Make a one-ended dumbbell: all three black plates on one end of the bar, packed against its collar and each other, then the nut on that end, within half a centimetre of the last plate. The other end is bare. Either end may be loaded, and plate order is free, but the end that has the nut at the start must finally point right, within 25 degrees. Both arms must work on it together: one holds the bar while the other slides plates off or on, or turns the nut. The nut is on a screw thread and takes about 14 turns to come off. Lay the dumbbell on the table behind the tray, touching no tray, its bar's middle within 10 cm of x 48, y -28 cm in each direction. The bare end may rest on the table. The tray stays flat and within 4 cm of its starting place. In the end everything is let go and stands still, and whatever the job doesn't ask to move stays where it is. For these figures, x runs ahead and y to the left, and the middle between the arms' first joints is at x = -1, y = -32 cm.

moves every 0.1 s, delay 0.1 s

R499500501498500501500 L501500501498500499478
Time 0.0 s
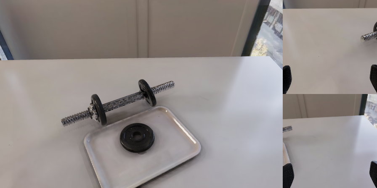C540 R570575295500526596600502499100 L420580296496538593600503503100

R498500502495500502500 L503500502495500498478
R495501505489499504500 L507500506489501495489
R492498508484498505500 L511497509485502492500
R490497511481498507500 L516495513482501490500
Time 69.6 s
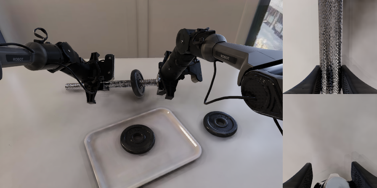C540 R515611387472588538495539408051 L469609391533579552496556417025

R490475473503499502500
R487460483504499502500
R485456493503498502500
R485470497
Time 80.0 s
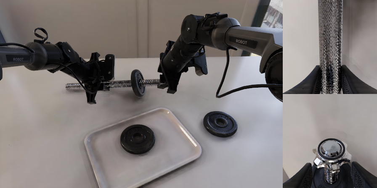C540 R514598381470586541495541409051 L469609390533579551496556417025

R502501501
R502501500
R502501500
R502501501
R502501501
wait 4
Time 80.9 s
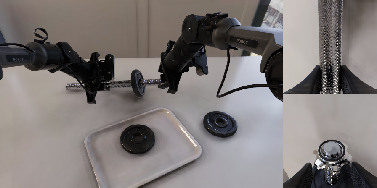C540 R514598382470586541494541409051 L469609390533579551496556417025

hold
R502510504
R505519508
R508527519
R508530529
R506522526
R503513511
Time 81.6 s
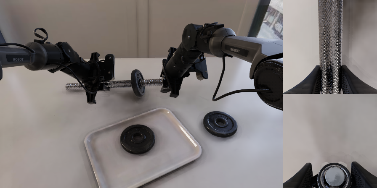C540 R517609387471588539496539408051 L469609390533579551496556417025

R501505498502500502500
R496490483503500502500
R491477471502500502500
R489468474503500502500
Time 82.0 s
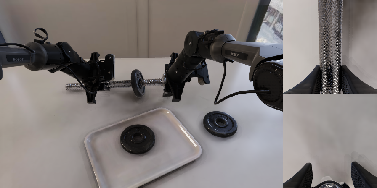C540 R519608384472587540494540409051 L469609390533579551496556417025

R487468478
R489484499
R494498519
R499504521
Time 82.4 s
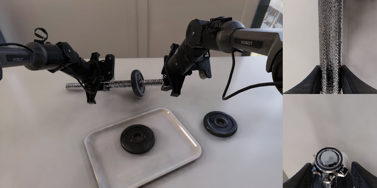C540 R516599383469585542494542410051 L469609390533579551496556417025

R506520520
R509527524
R508520521
R506512510503501501500
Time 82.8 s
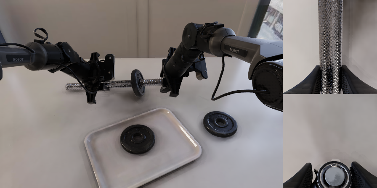C540 R517608387470588538495538408051 L469609391533579552496556417025

R502505498503500501500
R496490483503500501500
R492477471503500501500
R488468474503500502500
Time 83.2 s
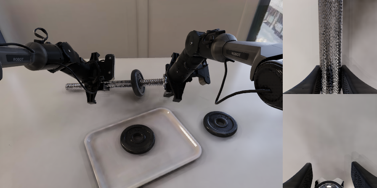C540 R520608384472587540494540409051 L469609390533579551496556417025

R487468478
R489485499
R496499518
R500505521
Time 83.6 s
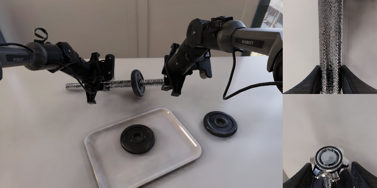C540 R516599383469585542494542410051 L469609390533579551496556417025

R506520520
R509527524
R508520521
R506512510503500501500
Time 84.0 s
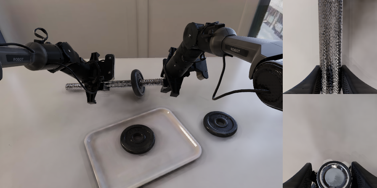C540 R518608387470588538495538408051 L469609391533579552496556417025

R502505498504500501500
R496490483504500501500
R492477471503500501500
R488468474
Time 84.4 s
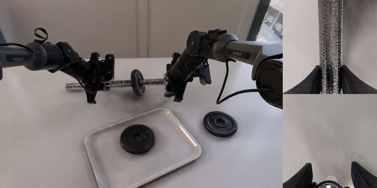C540 R520608384471587541494541409051 L469609390533579551496556417025

R487469478
R490485499
R496499518
R500505521
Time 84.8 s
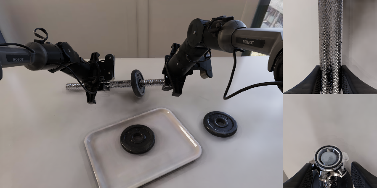C540 R516599383469586542495542409051 L469609390533579551496556417025

R506520520
R509528524
R508521521503501501500
R506512510503501501500
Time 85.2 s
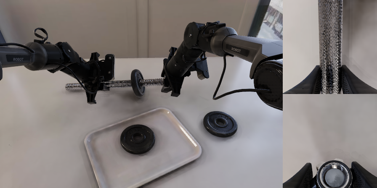C540 R519608387471588538496538408051 L469609391533579552497556417025

R502505497503501501500
R496490482503500502500
R491477471503500502500
R488465480503499502500
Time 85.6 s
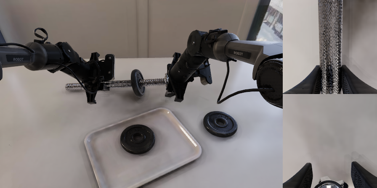C540 R521607384471587541494541409051 L469609390533579551496556417025

R487463490
R488477495
R493488497
R497495498
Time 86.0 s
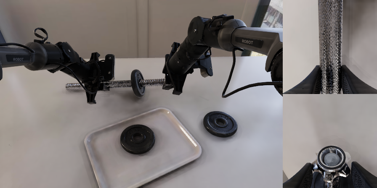C540 R518599382469586541494541409051 L469609390533579551496556417025

R497497498
R497497499
R497497499
R497497499
R497497499
R498498499
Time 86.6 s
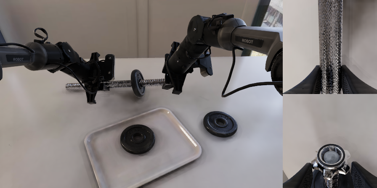C540 R517598382469586541494541409051 L469609390533579551496556417025

hold
hold
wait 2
R502500508500500500508
R503500516500500500508
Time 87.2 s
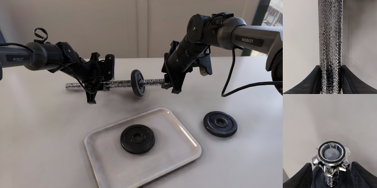C540 R517598382469586541495542409054 L469609390533579551496556417025

R504504516500500500505
R506512511
R508516511
R509518513
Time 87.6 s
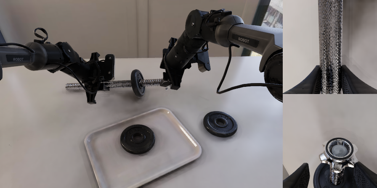C540 R516598384468586539496540409059 L469609390533579551496556417025

R508518506
R507514499
R504509497
R501499496
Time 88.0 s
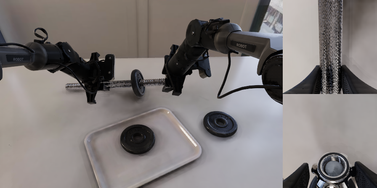C540 R518604383470587539496540408059 L469609390533579551496556417025

R498489497
R496483496
R495482494
R496490494
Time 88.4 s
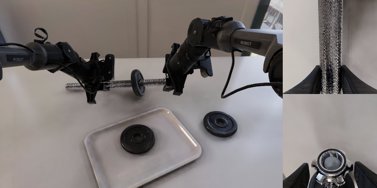C540 R518599383469586542495543410059 L469609390533579551496556417025

R498497495
R500503497
R501504498
R500504498
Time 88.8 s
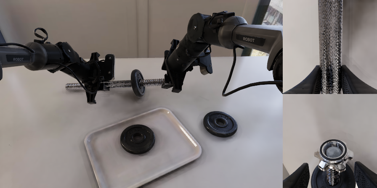C540 R517597382469585542495542410059 L469609390533579551496556417025

R500503498
R501503498
R500502499
hold
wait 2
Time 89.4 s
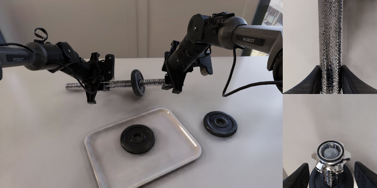C540 R517598381469586541495542409059 L469609390533579551496556417025

R501501509
R503501518
R504506519
R507512515
R508515514
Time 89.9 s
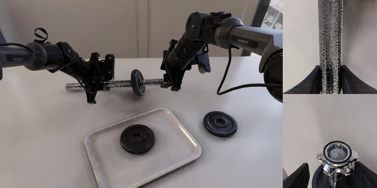C540 R516599384469587539496540408059 L469609390533579552496556417025

R509516516
R506512507
R503509497
R500498493
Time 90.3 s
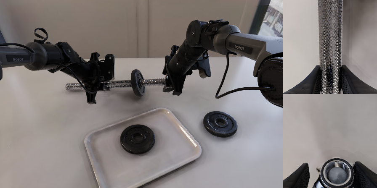C540 R519605385470587539495539408059 L469609390533579552496556417025

R497486492
R494475494
R493472494
R495481496
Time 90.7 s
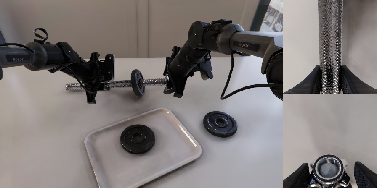C540 R518600382469586541495541409059 L469609390533579552496556417025

R497491497
R500498498
hold
hold
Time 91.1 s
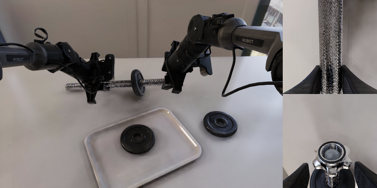C540 R517598382469586541494541409059 L469609390533579552496556417025

hold
hold
hold
hold
hold
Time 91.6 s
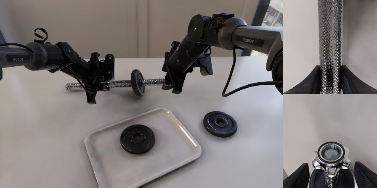C540 R517598382469586541494541409059 L469609390533579552496556417025

hold
hold
R501501501497500502514
R502502501494500505514
R505504503490499509507
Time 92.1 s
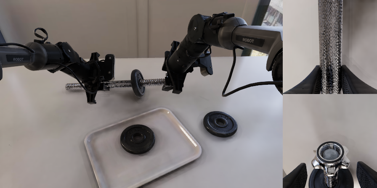C540 R517598381468586539495540408072 L469609390533579552496556417025

R509508504486499513500
R510510504484498515500
R509511503484498516500
R503512503488498513500
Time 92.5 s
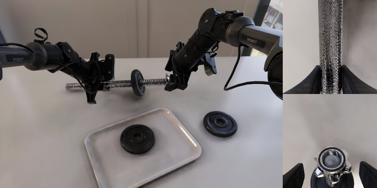C540 R520600383456586526491524403072 L469609390533579552496556417025

R497514503492499509500
R493513503496499505500
R492511503498499503500
R494507502
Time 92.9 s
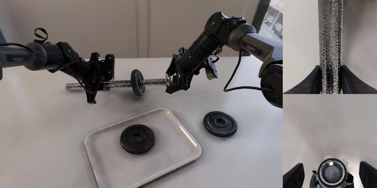C540 R520604384451585520491518402072 L469609390533579552496556417025

R495504501
R496502501499500502460
R496502501499501502460
R496502500499501502472
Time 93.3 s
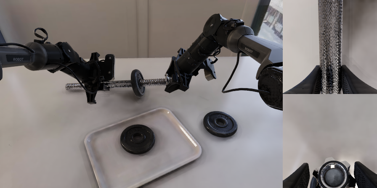C540 R520604383451585519492517402046 L469609391533579552496556417025

R497502502500501502486
R497502502500501502486
R497502501500501502486
R499500501507499501490
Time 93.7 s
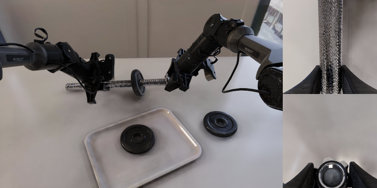C540 R520604383450585519491516402046 L469609391533579552496556417025

R501498501515498499490
R502498502521497497490
R502497502524496496490
R502497502524496496490
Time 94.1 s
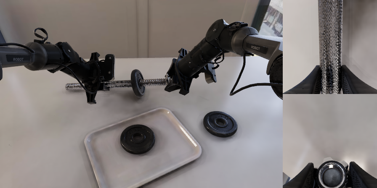C540 R520604384450580533491533406046 L469609391533579552496556417025

R502497502524495496490
R502497501524495495490
R502496501524495495490
R501496501524496495490
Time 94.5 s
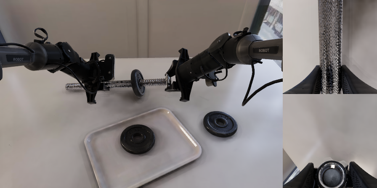C540 R520604385450571551496556417046 L469609391533579552496556417025

R501496501524496495490
R504496500516497496490
R507496500509497497490
R506496500504498498490
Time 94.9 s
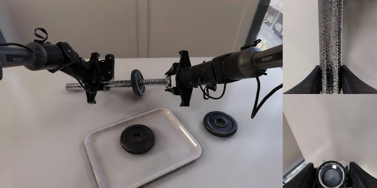C540 R520603385450561562499571429046 L469609391533579552496556417025

R509496499502498497490
R512496499502499498490
R512497500
R511497500
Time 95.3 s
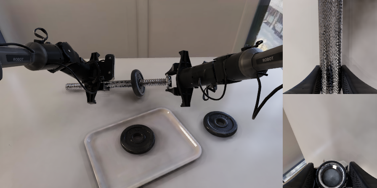C540 R520603385450561562500572430046 L469609390533579552496556417025

R511497500
R511497500
R511497500
R511497500
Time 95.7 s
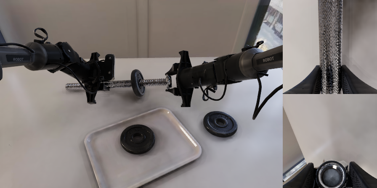C540 R520603385450561562501572430046 L469609390533579551496556417025

R510497501
R509497502
R507497503
R506497503
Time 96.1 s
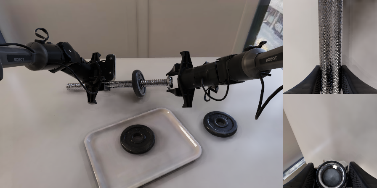C540 R521603384449561561501571430046 L470609390534579551495556417025

R506497503
R506498503
R505498503 L498500501
R505498503 L498500501
R505498503 L498500501
R505498503 L498500501
R505498503
R505498503
R504498503
R505498503
R502498502493502500490
R499499501485503501490
